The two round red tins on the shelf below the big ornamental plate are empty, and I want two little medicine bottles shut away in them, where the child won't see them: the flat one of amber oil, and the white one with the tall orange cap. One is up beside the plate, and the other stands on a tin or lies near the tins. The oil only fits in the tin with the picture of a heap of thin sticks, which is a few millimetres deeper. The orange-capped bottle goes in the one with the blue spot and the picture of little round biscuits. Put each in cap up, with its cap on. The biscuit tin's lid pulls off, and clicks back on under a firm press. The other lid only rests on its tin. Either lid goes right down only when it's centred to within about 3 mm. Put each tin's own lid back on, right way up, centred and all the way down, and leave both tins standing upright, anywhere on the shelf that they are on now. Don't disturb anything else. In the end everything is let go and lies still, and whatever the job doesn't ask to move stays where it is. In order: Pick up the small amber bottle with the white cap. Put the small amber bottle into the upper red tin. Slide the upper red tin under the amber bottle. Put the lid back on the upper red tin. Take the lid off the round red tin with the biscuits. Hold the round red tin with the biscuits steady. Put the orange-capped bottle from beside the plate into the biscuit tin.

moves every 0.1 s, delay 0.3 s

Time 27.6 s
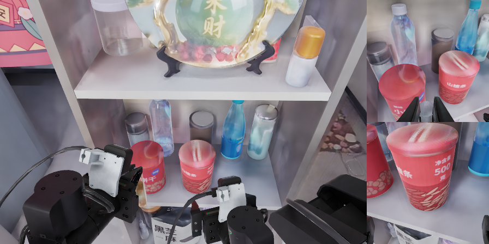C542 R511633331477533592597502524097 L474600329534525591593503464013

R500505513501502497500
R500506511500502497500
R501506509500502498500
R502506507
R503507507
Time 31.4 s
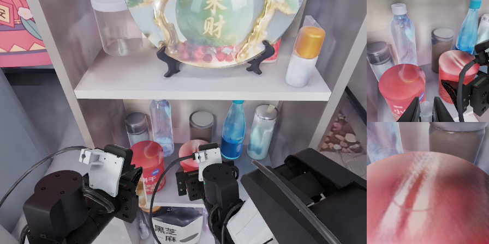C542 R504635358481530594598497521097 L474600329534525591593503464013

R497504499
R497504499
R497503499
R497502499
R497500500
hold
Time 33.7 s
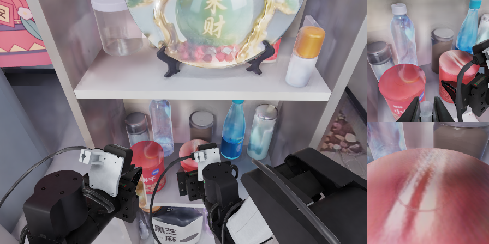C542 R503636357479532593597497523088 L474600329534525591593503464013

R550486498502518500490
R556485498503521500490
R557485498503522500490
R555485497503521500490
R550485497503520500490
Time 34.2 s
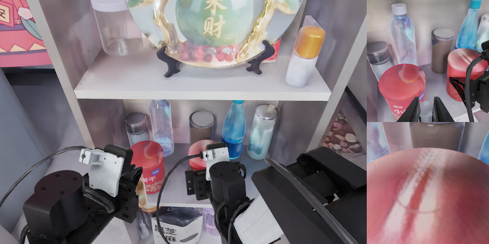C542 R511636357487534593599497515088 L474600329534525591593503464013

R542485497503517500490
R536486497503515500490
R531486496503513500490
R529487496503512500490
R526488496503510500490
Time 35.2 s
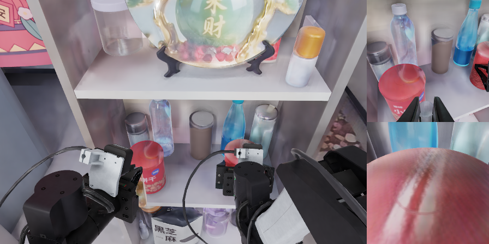C542 R534636359513534593599496487088 L474600329534525591593503464013

R510500497502505500490
R509501497501504500490
R509501497501504500490
R509500496501504500490
R509501496501504500490
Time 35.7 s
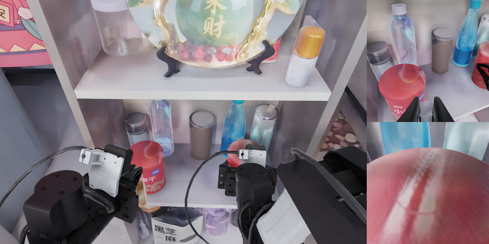C542 R535636359515532593599497485088 L474600329534525591593503464013

R509501496501504499490
R509501496501504499490
R508501496500503499490
R507501497
R505501498
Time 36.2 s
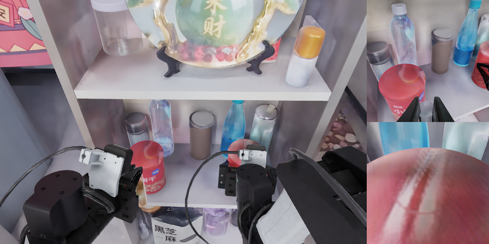C542 R535636359516531594599497485088 L474600329534525591593503464013

R503501498
R502501498
hold
hold
hold
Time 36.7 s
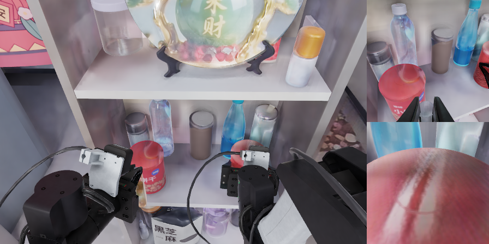C542 R537636358518531594598497482088 L474600329534525591593503464013

R500501499499500500514
R500501499499500500510
R499499500500500500507
R495495503
R495495503
R495495503
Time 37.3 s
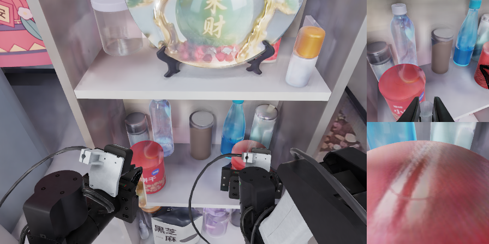C542 R539637357520532593598495481097 L474600329534525591593503464013

R496495503
R496495503
R495494499
R493493495
R494490486
R493487477501499501500
R493479477498499502500
R493473480495500502500
R495466488494501504500
R497462494494501505500
R499470503496501505500
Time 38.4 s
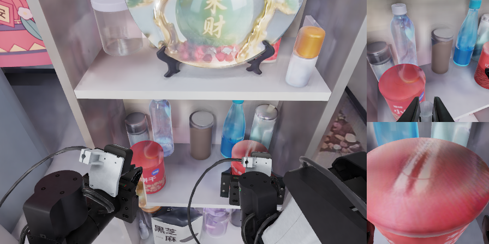C542 R538635351519536591598493482097 L474600329534525591593503464013

R497472515501500505500
R497482521503500505500
R498490519502499504500
R500496516501499504500
R500503514499499503500
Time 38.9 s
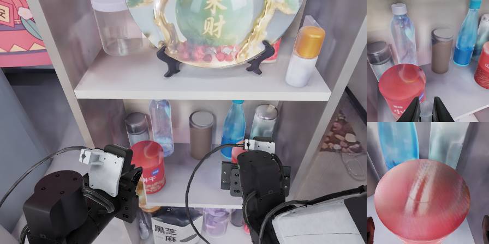C542 R537625349520544587598492482097 L474600329534525591593503464013

R499508512498499502500
R499509512498499502500
R500508512
R500508511
R500508510
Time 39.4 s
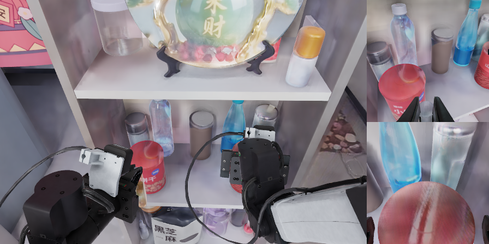C542 R537622355520542588598494481097 L474600329534525591593503464013

R499508508
R499507506
R499507505
R499507504
R499507504
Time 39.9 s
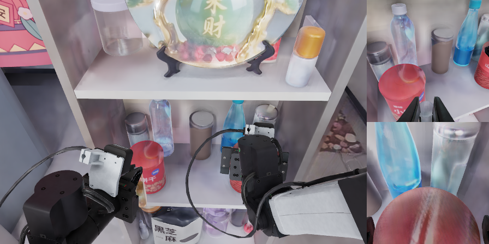C542 R538623357520542588598495481097 L474600329534525591593503464013

R499507504
R499505503
R499503502
hold
hold
hold
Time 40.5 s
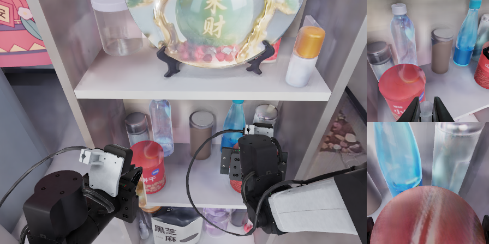C542 R537624358519544588598495482097 L474600329534525591593503464013

hold
hold
R500500500500500500487
R500500500500500500487
R499500500500500500491
R499500499500500500492
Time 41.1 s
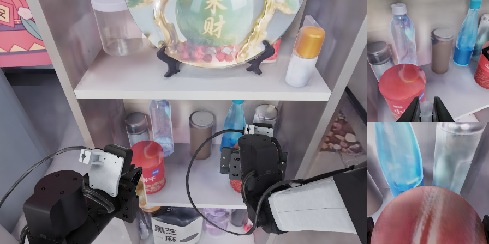C542 R537624358518544588598496482095 L474600329534525591593503464013

R500500499500500500492
R500500500
R500500499
R500498500
R500497500
R500492500
R500488500
R500480500
R500473499
R499469498 L507498498502502499490
R497465498505499501490 L514497496503503498490
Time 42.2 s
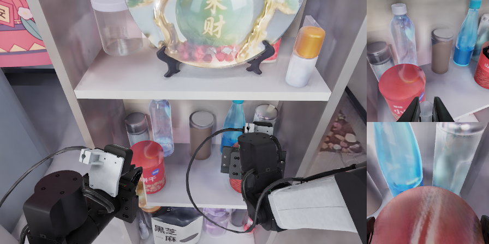C542 R537624358518546587598495482092 L474600329534525591593503464013

R499463488505499501490 L526497492504506497490
R501465477504499501490 L537499488504508497490
R502472476504499501490 L530501490502506497490
R505481468 L528501491502505497490
R506488461499500500490 L528500491503505497490
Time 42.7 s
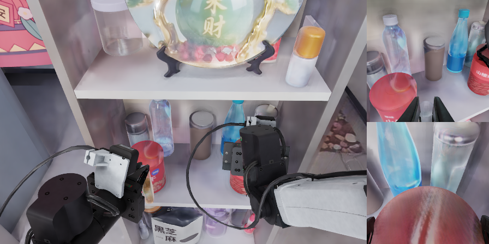C542 R538618356518547586598495482092 L480597328539518590591503460013

R506486455 L532499490503506497490
R506481455 L533500489503506497490
R507484455501500501490 L534499490504506497490
R509489455 L533499491504506497490
R515497458 L531499495503505497490
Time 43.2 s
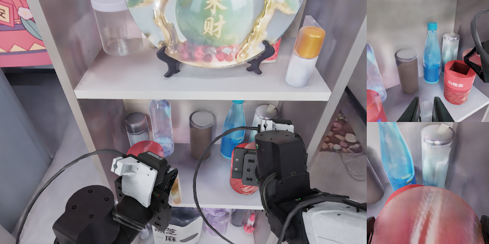C542 R541610344518547586598496482092 L494595324550510586586502450013

R520503459 L530496499503504497490
R520509465 L526493503503503497490
R521513472 L520490507503501497490
R518515478 L515490510503500497490
R516515481500498498490 L512491510502500498490
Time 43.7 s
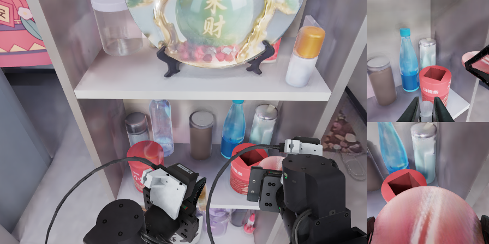C542 R546607328518546587598498481092 L507596321558505581581503442013

R512512485501497498490 L511491509
R509509487501497498490 L510491508
R506508489501497498490 L510493506
R505506490501498498490 L509496505
R505505490501498498490 L508496505
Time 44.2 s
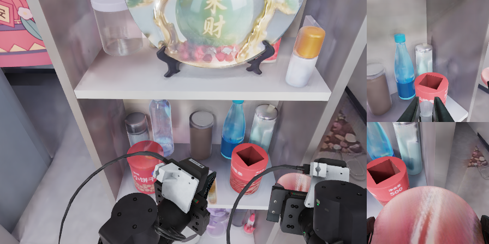C542 R554611321519546587598498479092 L511595324559502581581503441013

R506505489501498498490 L508495506
R506505489502498498490 L508494506
R506505489502498498490 L508495506
R503505491 L507495505
R501504493 L506496504
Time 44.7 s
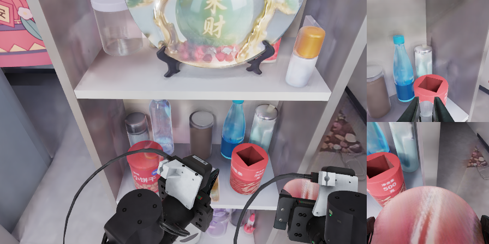C542 R556613318519545587598498480092 L512595325559502581581503441013

R500503494 L506495503
R500503494 L505495503
R501503494 L505494503
R501502494 L506494503
R501502496 L505496502
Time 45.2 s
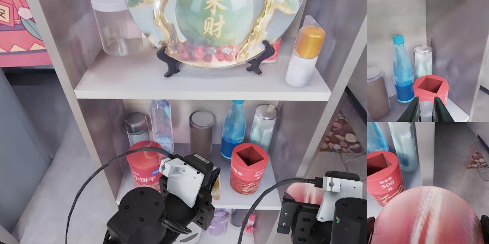C542 R557614317518545588598498481092 L513595325559502581581503441013

R500501498 L503499501
hold
hold
hold
hold
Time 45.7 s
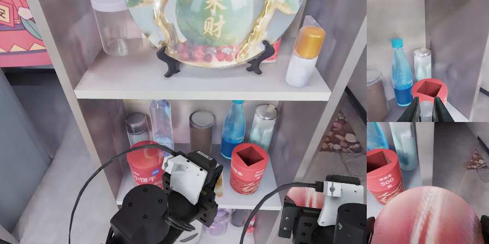C542 R557614316518544588598497482092 L514594326559501581581502441013

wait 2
L503499503
L507499506
L514498514
L520498519
L523497524
L524497524
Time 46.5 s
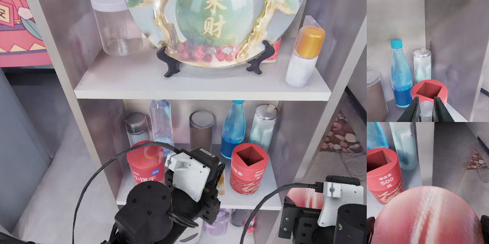C542 R557614316518544588598496482092 L517594328559501581581502441013

L522497524
L520499524
L517500524
L514501524501499499490
L508500517
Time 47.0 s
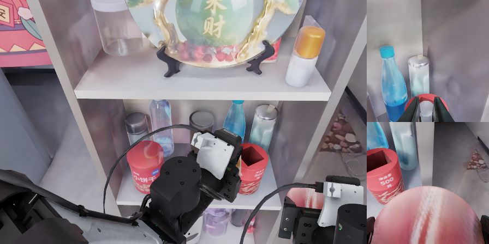C542 R557614316518544588598496482092 L526593338559501580580502441013

L507501515
L506500514
L506500515
L503501511
L502502509
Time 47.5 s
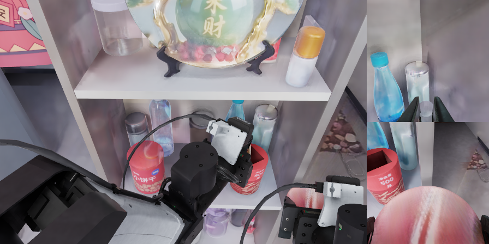C542 R557614316518544588598496482092 L532593346559500581581502441013

L502501509
L502501510
L502501510
L500501507
L500502507
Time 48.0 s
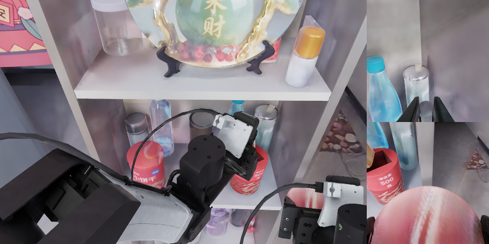C542 R557614316518544588598496482092 L535593349559500581581502441013

L500502507
L499502507
L498501505
L497501504
L497501503
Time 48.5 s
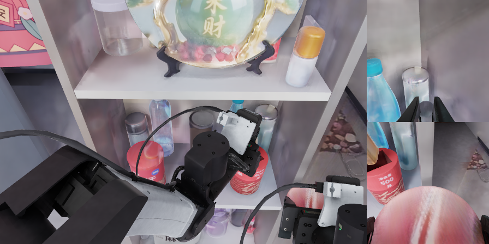C542 R557614316518544588598496482092 L537594351559500581581502441013

L497501503
L497501503
L497501503
L498501502
L498500502
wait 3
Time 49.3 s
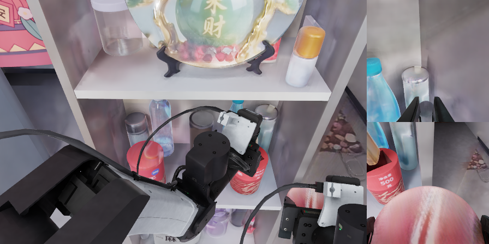C542 R557614316518544588598496482092 L537594352559500581581502441013

hold
L499501501
L499502501
L500505501
L500507501499500501490
L500508501
L500507501
L500508501
L500508501
L501508502499500501490
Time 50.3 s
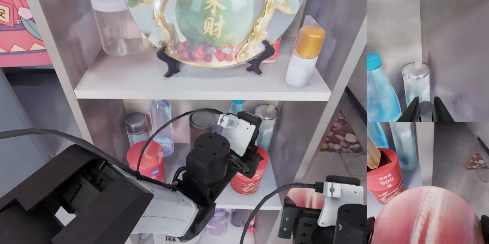C542 R557614316518544588598496482092 L537597352559502581581502441013

L501508502498500502490
L503509504494500505490
L504510506491500507490
L505510506490500508490
L505506506491500507490
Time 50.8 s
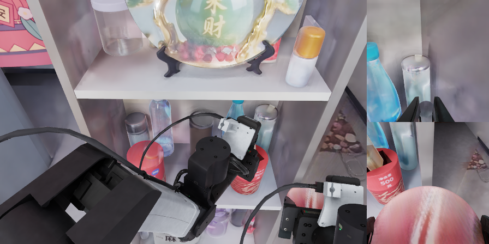C542 R557614316518544588598496482092 L537601353559506581581502441013

L504508504494500504490
L503511503497500502490
L502517501
L501523500
L500520500
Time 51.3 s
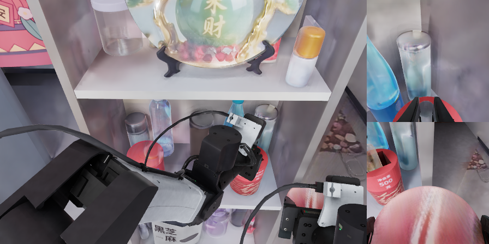C542 R557614316518544588598496482092 L539607355557523579581503441013

L500512499
L500510499
L500509499
L501511500
L501512500
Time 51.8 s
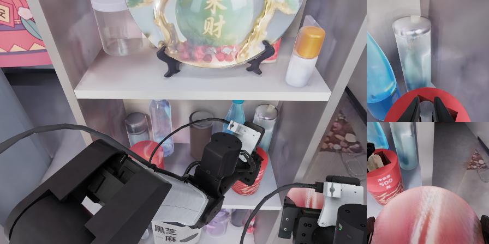C542 R557614316518544588598496482092 L540614356557525578581503441013

L501508500
L501504500
L502502501
L501501501
hold
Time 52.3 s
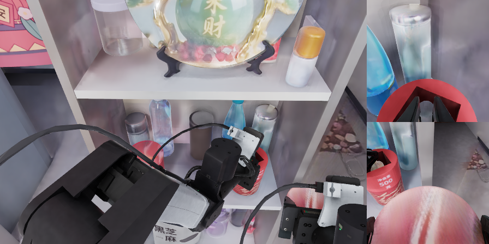C542 R557614316518544588598496482092 L540618356556527578581503441013

hold
hold
hold
hold
hold
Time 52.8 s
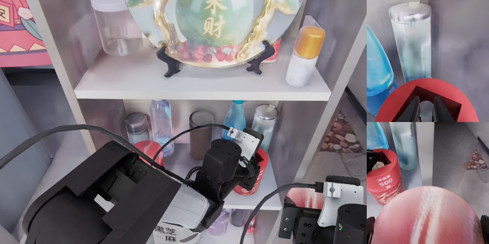C542 R557614316518544588598496482092 L540619356556526578581503441013

hold
hold
L500501499500500500514
L500501499500500500509
L500501499500500500506
L500503499
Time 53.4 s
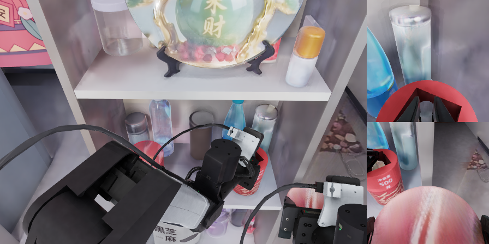C542 R557614316518544588598496482092 L540619357557525578581503441014

L500503499
L500503499
L500503499
L500503499
L500503499
L500500499
L500497499
L497492496
L494487492
L486483480
L480477469
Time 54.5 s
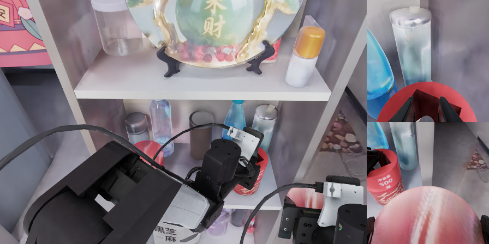C542 R557614316518544588598496482092 L540618357557525579581503441022

L477473464502498498540
L477475464503496498540
L482482470502496498540
L483488467501493499536
L480491465501489499525
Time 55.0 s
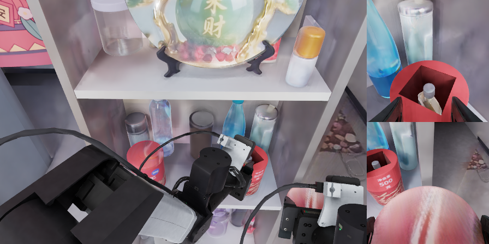C542 R557614316518544588598496482092 L533617348555527579582503442052

L481490468501489499507
L475490472501485498500
L468492474501481498500
L473491480501484498500
L469492487501483498500
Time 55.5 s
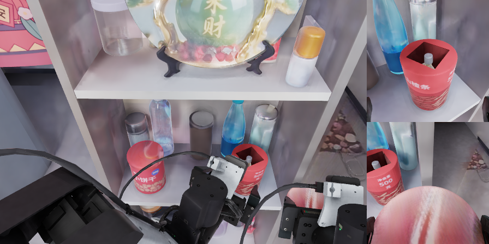C542 R557614316518544588598496482092 L525617335547529584587504450097

L463492490501480498500
R494500504 L456495495500478499500
R488500507 L453496501500477499500
R489500507 L464495503500482499500
R483498513 L463496507500483499500
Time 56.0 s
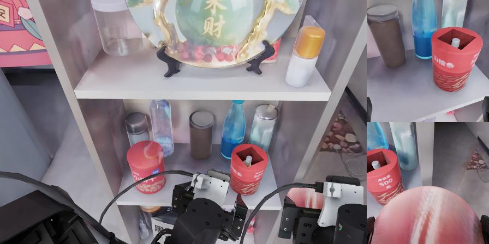C542 R557614316518544588598496482092 L513618328527530592595504470097

R475493521 L458496511500482499500
R477491522502503500490 L462495511500484499500
R478490524503505500490 L462495511500484499500
R475490526503505500490 L462494512501484499500
R475491524502505500490 L465493512501485498500
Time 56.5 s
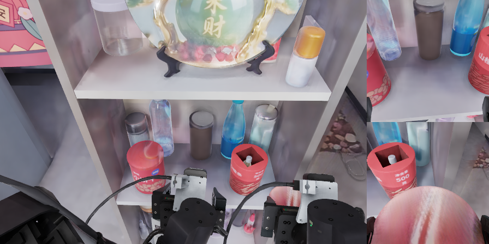C542 R548617319514546588599496486092 L500620330506532595600505493097

R480490524503505500490 L466493511501485499500
R484490523503505500490 L470493510501487499500
R486493521502505500490 L473491511502488498500
R489492518502504500490 L479491509502490498500
R495493517502504500490 L484492509502492499500
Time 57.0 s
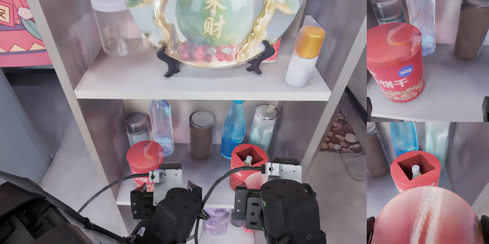C542 R538616327515546588599495486092 L486622334487535593599506511097

R499494517502504500490 L487493509502494499500
R500496516502503500490 L488494509501495500500
R501495516502503500490 L489497508501496500500
R501494516502503500490 L491498508500497500500
R501493513 L493498505
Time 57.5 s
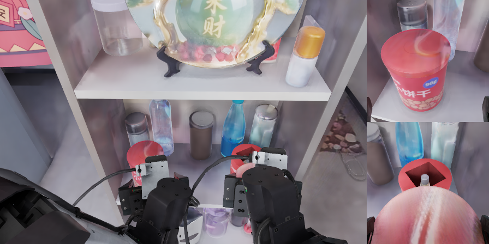C542 R534616332516545588599496484092 L479621337478534592597505522097

R502494513 L496496507
R504494515 L498497507
R504495515 L499497507
R503495512 L500499505
R501495509 L500499503
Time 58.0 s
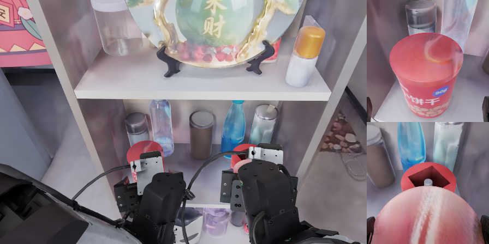C542 R534616335517545588599496484092 L476621340475533591597504526097

R501495508 L500499502
R501495508 L500499502
R501496506 L501499502
R501498504 L501498501
R501499502
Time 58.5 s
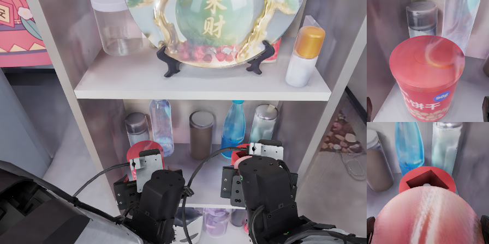C542 R534615337517544588598496482092 L476621341474533591597504526097

hold
L500498501
L500498501
L500498500
hold
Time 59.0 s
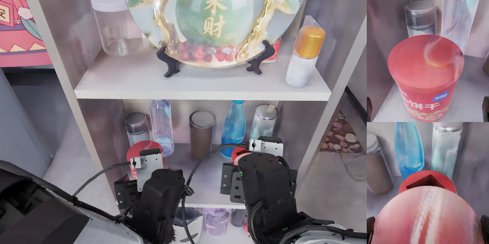C542 R534615338518544588598497482092 L476621341475534591597505525097

hold
R501500504 L500499502
R502500509 L500499503
R503500519 L499500508
R504500527 L498501512
R503501533 L497504516
R501501535499497500490 L497507518
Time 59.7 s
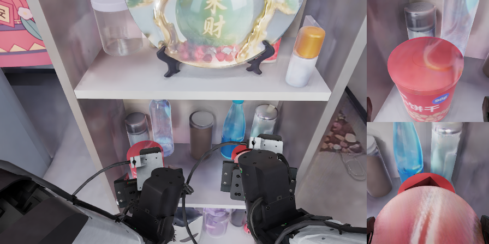C542 R535615341519544588598496481092 L476620342475533591597504525097

R499502531499496500490 L497508521
R498503525499496501490 L497506524
R497507514498496501490 L496506524
R496508506498497501490 L497507522
R495506501498497500490 L498508514
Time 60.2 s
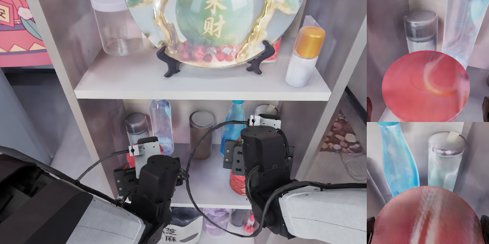C542 R538614355521542588598496479092 L474619349474533591596503526097

R495507500499497500490 L500508509
R495508500 L500508507
R495512500 L500508505
R496515498498498501490 L500508503
R496515497498498501490 L501508501
